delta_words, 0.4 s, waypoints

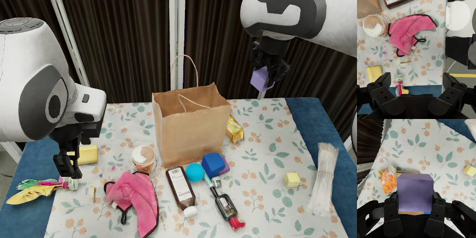R 247 533 618, -3 100 1, 53 2 -85, 45. L -224 529 334, 0 100 -3, 1 -3 -100, 85. Camera 818, 0 76 65, 100 0 0

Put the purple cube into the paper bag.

R left 128 up 34 near 46 tipnear 1 cw 18 tipright 2 close 15
